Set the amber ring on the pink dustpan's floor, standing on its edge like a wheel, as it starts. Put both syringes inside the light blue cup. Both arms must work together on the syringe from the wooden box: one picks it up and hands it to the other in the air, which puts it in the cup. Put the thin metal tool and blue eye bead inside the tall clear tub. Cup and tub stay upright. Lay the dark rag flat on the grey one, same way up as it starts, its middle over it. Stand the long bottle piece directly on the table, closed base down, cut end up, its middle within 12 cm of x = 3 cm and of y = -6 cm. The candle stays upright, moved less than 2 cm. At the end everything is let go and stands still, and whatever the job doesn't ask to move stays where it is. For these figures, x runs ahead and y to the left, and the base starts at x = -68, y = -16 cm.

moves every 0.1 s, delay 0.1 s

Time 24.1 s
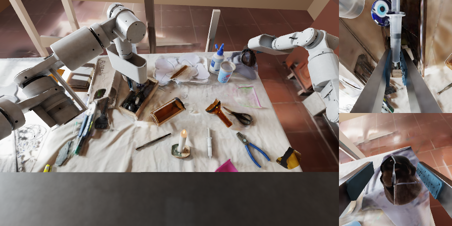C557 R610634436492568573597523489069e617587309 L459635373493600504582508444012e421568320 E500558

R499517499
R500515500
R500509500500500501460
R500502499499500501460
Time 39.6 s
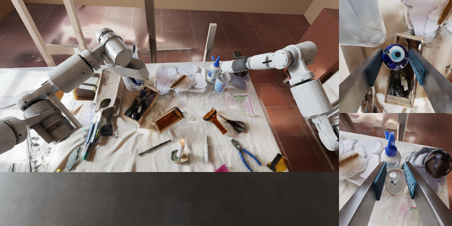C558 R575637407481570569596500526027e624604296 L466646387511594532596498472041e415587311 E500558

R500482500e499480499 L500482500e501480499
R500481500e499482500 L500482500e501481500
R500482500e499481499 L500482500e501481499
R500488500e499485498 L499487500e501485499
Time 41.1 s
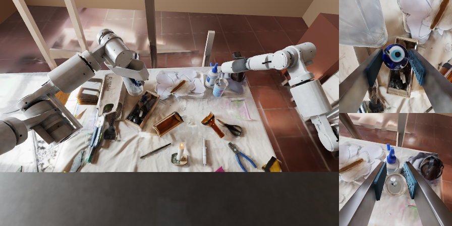C558 R571645404483571568597500525027e617610294 L462652387511594533596499471041e409593311 E500558

R485517458483504498500 L504472498510500498490
R481521448479506498500 L504465498512500498490
R478521444478506498504 L502460501513500498490
R479522443478506498500 L501457504513501497490
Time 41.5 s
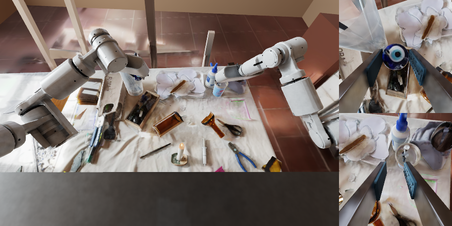C558 R563654382490589545599503515028e609610296 L464637387515586549596500471041e404596310 E500558

R479522444478506498500 L495461513510503498490
R479523442477506498500 L488464522507504499490
R478522442478506498505 L482476530501506500490
R479522442478506498505 L479488535496507501490
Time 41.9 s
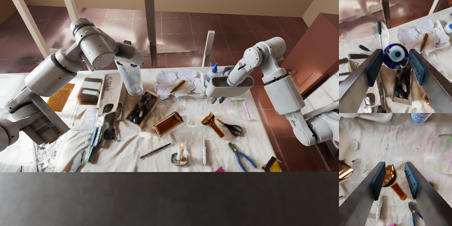C558 R554664358495599513600504504033e597609297 L459623395519581556593503464041e400591312 E500558

R479521443477506498500 L480495533494506501490
R479521443477506498500 L481500529493505501490
R481518451481506499500 L485503524493504501490
R484515458484505499500 L488502520494504501490
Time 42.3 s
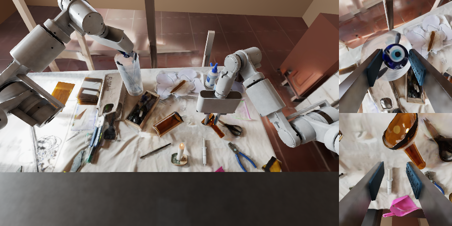C558 R547673337498599485600502495035e588609296 L452624406521586547590501457041e399579316 E500558

R489511469488503499505 L492501515496503501490
R491508478492502499505 L494500511497501500490
R496504489496501500500 L497500506
R499500497 L500498501
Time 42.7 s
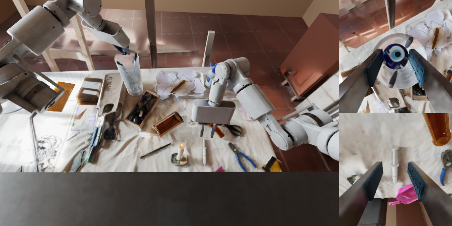C558 R542678325498595469600499491039e583610295 L448625412521589540589500454041e404569319 E500558

L501499500
hold
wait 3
R501510496498500500500 L501512500
R501521492497501500500 L502525499
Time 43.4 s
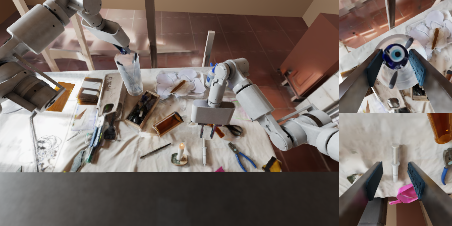C558 R542679324497595468600500491039e582611294 L449626413522589541589499454041e404570318 E500558

R501528492 L502534499
R500530494 L501535500
R500523496 L500527499
R500517497 L500521499
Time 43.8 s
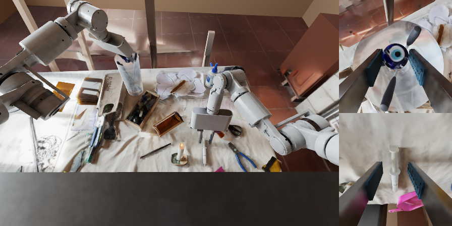C558 R542691321497594467599499489039e582613292 L449640412522589540589498454041e404576317 E500558

R499508498500500500493 L500510500500501500514
R500502499500500500493 L500502500500501500510
R500500500500500500487
R500500500500500500487
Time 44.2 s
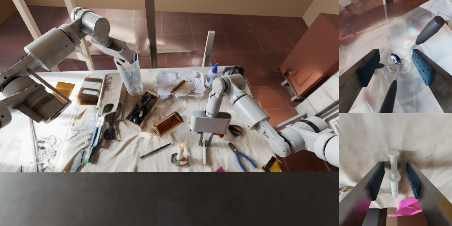C558 R542693321497594467599499489029e582614291 L449643412522589540588499453051e405577317 E500558

R500499500500500500487
R500499500500500500487
R500500500500500500488
R500500500500500500491
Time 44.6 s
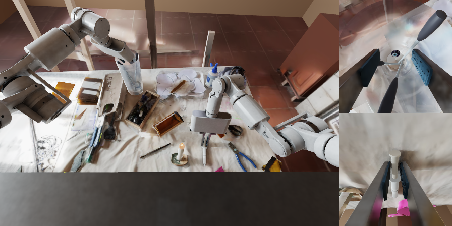C558 R542693321497594467599499489013e582614291 L449643412522589540588499453051e405577317 E500558

R500499500500500500492
R500499500500500500495
R500500500500500500495
hold
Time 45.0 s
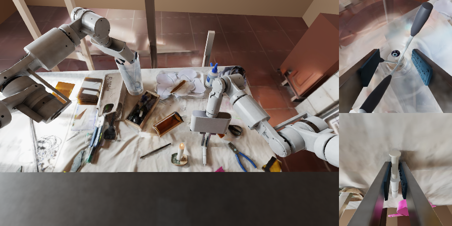C558 R542693321497594467599499489013e582614291 L449643412522589540588499453051e405577317 E500558

hold
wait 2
R500490500 L500484500
R500480500 L500469500
R503472504502499502490 L500459501
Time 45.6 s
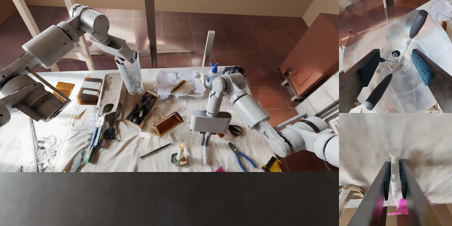C558 R542690321497594467599499490013e583614291 L449638412522589540588500453051e404576317 E500558

R505468508504498503490 L500456501
R510468515508496506490 L502455492502503497500
R514469522512495509490 L505458483502506493500
R519474528515493512490 L507485462504514485494
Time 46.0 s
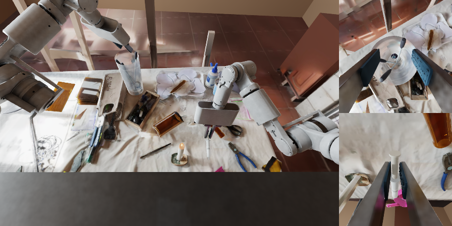C558 R545675327490597478599509496013e592615291 L450618409528587541586496449051e397575316 E500558

R521478532517492513490 L512507445506521478494
R523479534519492514490 L510521436505523477493
R523480534519492514490 L514519436505523476494e466567454
R523480535520493513490 L514520436505522476493e477559451
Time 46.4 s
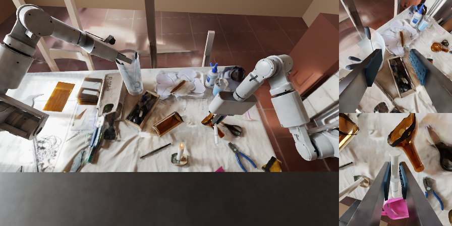C558 R554665342471596502595529515013e608618288 L456622384568567531558478422042e379599303 E500558

R522479536520494512490 L513520438505520477495
R521478537521495510490 L513523438505517480494
R520478538522496509490 L512526440505515484500
R518478538523497507490 L511531442505511489495
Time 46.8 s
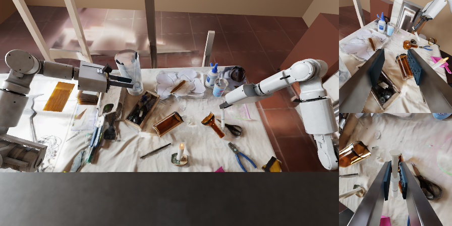C558 R562656358455584529587535534013e622621280 L462631357590541513526473407035e374619283 E500558

R516477538524498505490 L511535444505508491500
R514477538525500504490 L510540446505504496500
R513477538525501503490 L509543449505500500500
R512478536524503501490 L507547453505496504500
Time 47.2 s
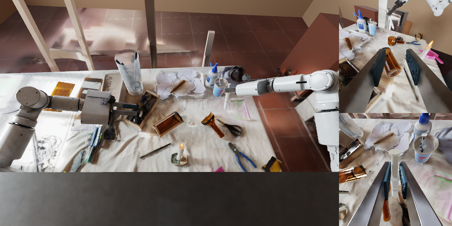C558 R568647373450568553585526546013e627624273 L466644337594533510517479404032e374630264 E500558

R510477536524504500490 L506550456505492507500
R508479533522504500490 L506552458505490509500
R507482529520504500490 L505553460504489510500
R506484523517504500490 L504544465504489509500
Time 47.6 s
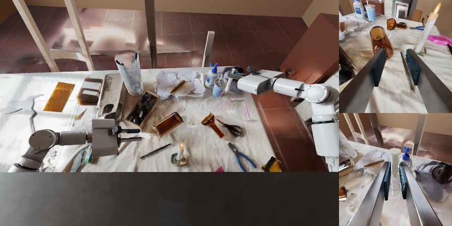C559 R567635390453543577587506549013e621626266 L463668317586544527534492406032e377634230 E500558

R505486519514503501490 L504537469503490508500e533485441
R503489515510502501490 L503527477502493506500e526491459
R502492511507502500490 L502519483501495504500
R501495505503501500490 L501508493501498502500
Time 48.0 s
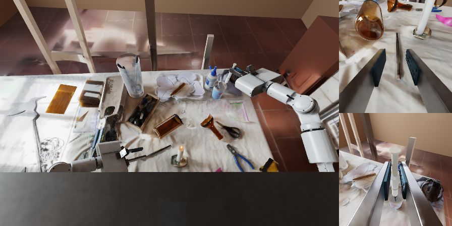C558 R574634398456529585589499546013e624628264 L470684309578550538544499410032e392635214 E500558

L501502498
hold
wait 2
R500512502500504500490 L500505500
R500524504500508500490 L501511499
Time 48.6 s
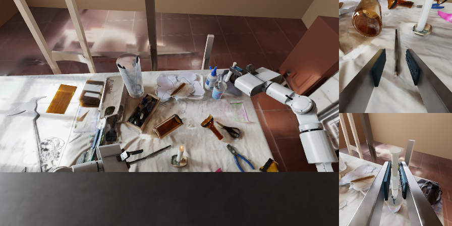C558 R575636399459528586590498544013e621629263 L470686309577550539545500411032e393634212 E500558

R498534503500508501490 L501512499
R499538503500507501490 L501511500
R499539502500504501490 L500510500
R498538502 L500508500
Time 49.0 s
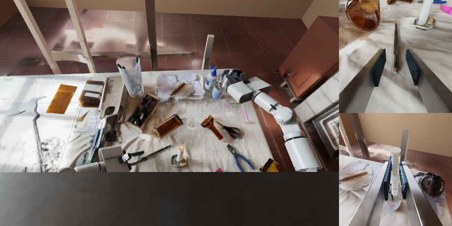C558 R573652400466528590593499536013e615632261 L470691308577550538544500410032e392635212 E500558

R501536502 L500507500
R501534502 L500506500
R500525502 L500503501
R497518501
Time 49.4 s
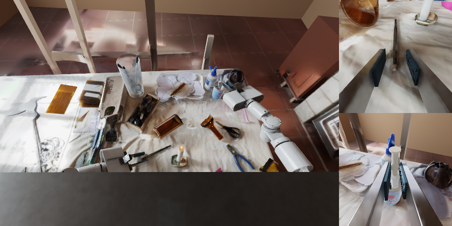C558 R574666401467528590594499535013e613632261 L470694308578550538544500410032e392635213 E500558

R499509501500501501514 L500499500499500500493
R499501500499501501514 L500499499499500500493
R500499500500500500508 L500500500500501500487
L500500500500500500487
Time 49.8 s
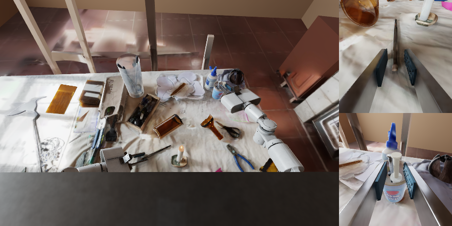C558 R574668401467528590594499535026e607633261 L470694309578550538544500410021e392635214 E500558

L499499500500500500488
L500499499500500500490
L500499500500500500492
L500500501500500500494
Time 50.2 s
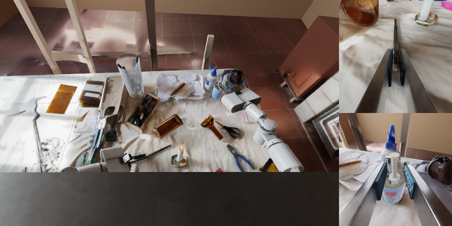C558 R574668401467528590594499534026e607633261 L471694309578550538544499410008e392635214 E500558

L500500500500500500495
L500499499500500500495
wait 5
R501494495 L500484501
R503489490 L500468502501501500493
R507486485 L499456508506506500493
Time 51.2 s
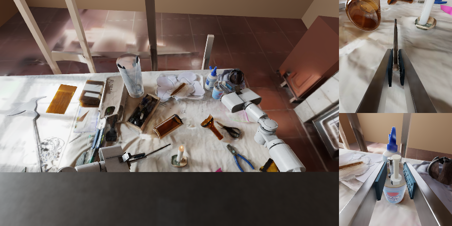C558 R574666399467528590594500534026e611631259 L470687309578550538544500410008e389633215 E500558

R507483482 L498449513510509500493
R503486485497500499500 L496443524517515499493
R503490488495502500500 L497466518512511500493
R505488486495502497500e490507483 L496467521513512500493
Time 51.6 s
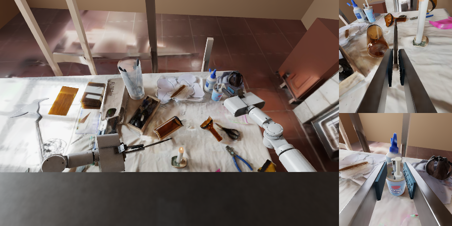C558 R574666397467530590594503533026e616633258 L468674319584543533530515406008e379634228 E500558

R505494487495502496500e473512481 L498476514510510500493
R507504486488506497510 L495467524515513499493
R502504485482508498510 L495453531523521499493
R499505485481508498511 L493442540526523498493
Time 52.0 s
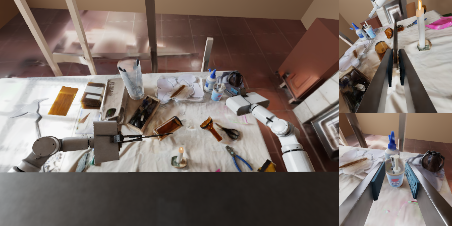C558 R575664391475547585596505526035e604635255 L467658330591535522506541409008e369630249 E500558

R498505487481508498507 L494442539526524498493
R498504487481508499509 L493441540526524498493
R498505487481508499507 L493444538526523498493
R497504485481508499508 L493446537525523499493
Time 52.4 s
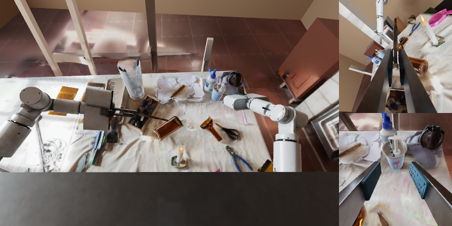C558 R575668384485570570599509512048e586633263 L464636345596529500478573435008e368616281 E500558

R496503482481509499505 L494442540526523501493
R496503479481508499505 L493447544526520506493
R496503476481508499500e495486527 L492450548527518511493
R495503471481508499500e501488523 L490457552527513518493
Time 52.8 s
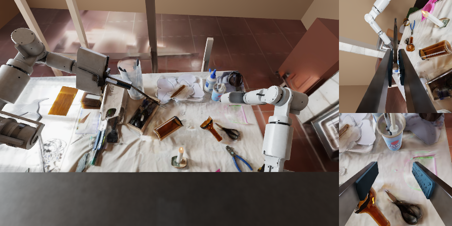C558 R573669375494587548599510496056e577627274 L460614364590540484457587478008e377589309 E500558

R496502467481508499500 L490461554526509522493
R495502465481508500500 L489469555525504525493
R494502465482508500500 L489475554524499527493
R495502470485507500500e506493513 L489482552523495528493e530474505
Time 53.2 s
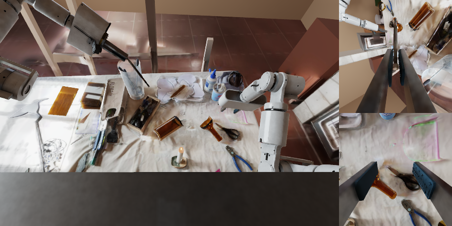C558 R572671360499598522598505482056e575622281 L455602387568573499427568511008e390559322 E500558

R495501473487506500500e511488508 L489488549522493529493
R499501478489504499500 L489492547521491529493
R498499482490504500500 L489493545519489528493
R498500486493503500500 L490497538516490524493
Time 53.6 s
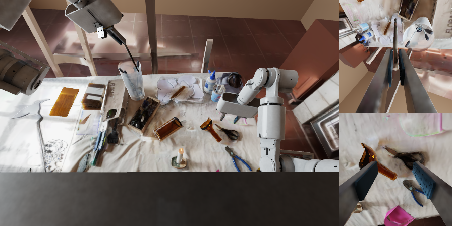C558 R570677346500600506597502474056e576623278 L451603400534590528406531515008e400556319 E500558

R499500490495502500500e507499504 L494498531514491520493e528495499
R499500495497501500500e510500503 L494499523511493515493e519495499
L496499516507495511493
L499500508503498505493
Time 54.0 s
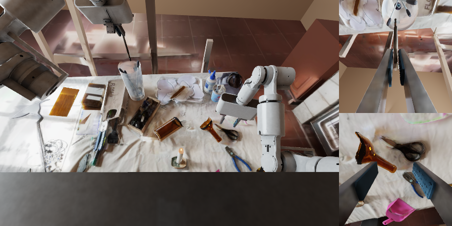C558 R570677342500600500596500472056e577622280 L447603413503588548400501504008e413555318 E500558

L502499501e501498500
hold
hold
hold
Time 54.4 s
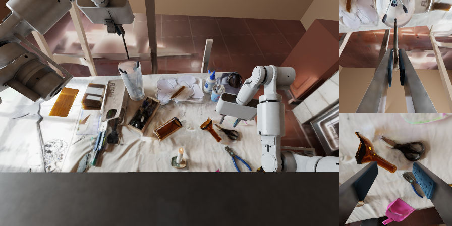C558 R570677342500600500596500472056e577622280 L448603413502587549400500505008e414556318 E500558

hold
L500513501501502500493
L499526501501505500493
L497537500501507500493
L498540500502508500493
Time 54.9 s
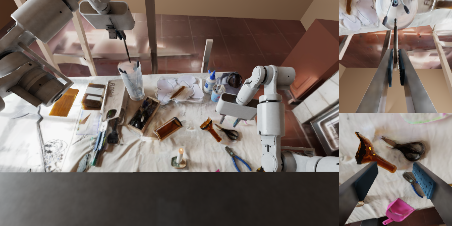C558 R570677342500600500596500472056e577622280 L448612414506586550401501511008e411564318 E500558

L498541500501505500493
L498541500500503500493
L500541500e491518497
L500542500e493516497
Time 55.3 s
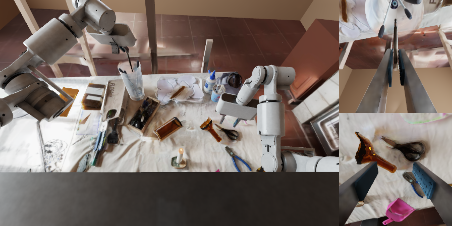C558 R570677342500600500596500472056e577622280 L448627414509586551401500517008e407575317 E500558

L499541500
L499542499
L500539499
L500537499
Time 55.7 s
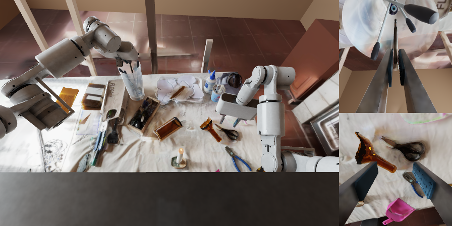C558 R570677342500600500596500472056e577622280 L447645414509586551401500517008e406582315 E500558

L501528500
L500521500
L500510500500500500514e498499501
L500502500500500500509e497497501
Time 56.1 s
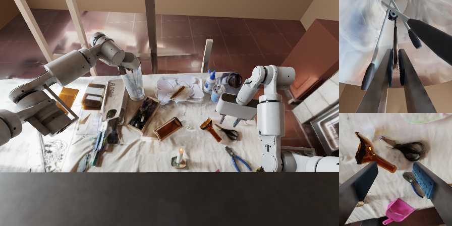C558 R570677342500600500596500472056e577622280 L447656414509586550401500517013e407585314 E500558

L499499500
hold
hold
hold
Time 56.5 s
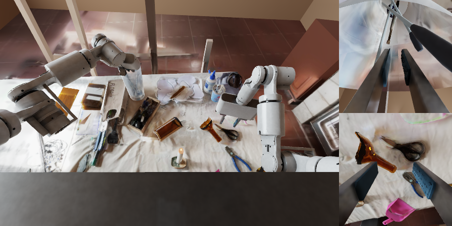C558 R570677342500600500596500472056e577622280 L448656414509586550402500517017e407585314 E500558

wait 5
L500485500
L500470500
L500459500
L500456500
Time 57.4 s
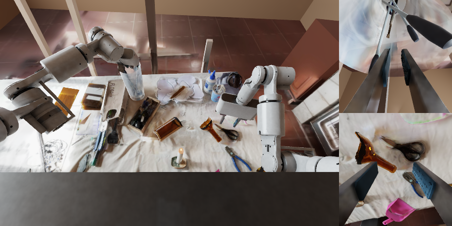C558 R570677342500600500596500472056e577622280 L447646414508586551402499518017e405582315 E500558

L501458494500493499506
L503461487500487497506
L505483476500477495517
L505503468500468494515
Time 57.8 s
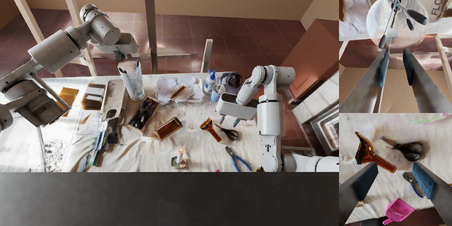C558 R570677342500600500596500472056e577622280 L448632410504586551400504501027e405579316 E500558

L507510466500467494521
L507512466500467494515
L507513464499467494520
L508513464499467493514
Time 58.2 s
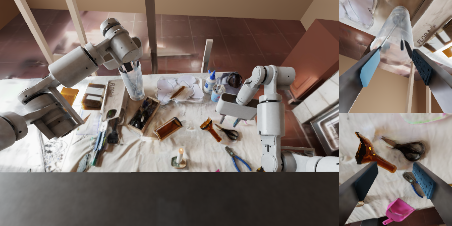C558 R570677342500600500596500472056e577622280 L450636395486587548414513451056e414587312 E500558

L507515465499466493517
L506517465499466493511e522502494
L505517467499467493513e516499496
L504519467498467493509
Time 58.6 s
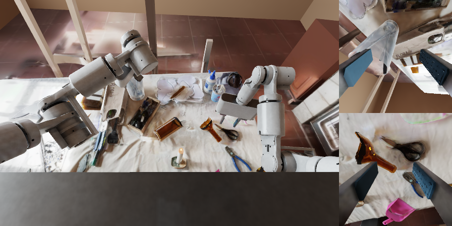C558 R570677342500600500596500472056e577622280 L453642381474589536452521415079e425590308 E500558

L503521467498466493509
L503523468497466492506
L502525468497467491505e500502499
L501526469497467492500e493505500
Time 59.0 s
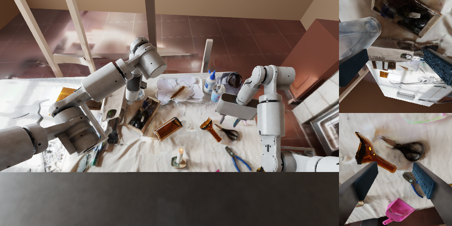C558 R570677342500600500596500472056e577622280 L454652367471594518504520402091e431592305 E500558

L498528470496467492500
L499529470497467491500
L499529470497467491500
L499529471496468491500e479522493
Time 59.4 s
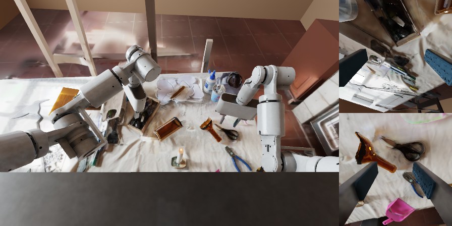C558 R570677342500600500596500472056e577622280 L454665352480598499559511420093e427599302 E500558

L499526475497472492500e475520494
L498522479498476493500
L499516484498482495500
L499512488498488497500
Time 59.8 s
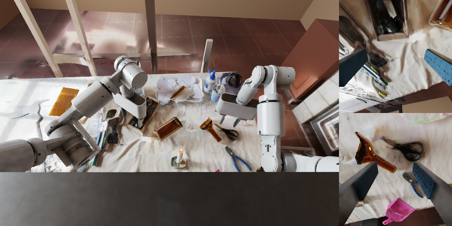C558 R570677342500600500596500472056e577622280 L453675343493599490585501447093e420607299 E500558

L500506494499494498500e489503500
L500502498e490499503
hold
hold
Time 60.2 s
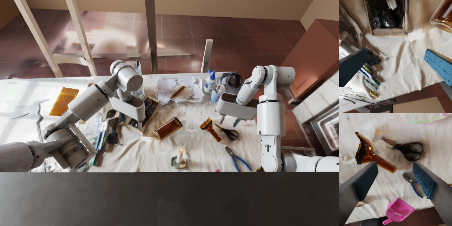C558 R570677342500600500596500472056e578622280 L453677342495599488588499452093e418610298 E500558

B500500495
B500500489
B499500484
B499500481
B499500480
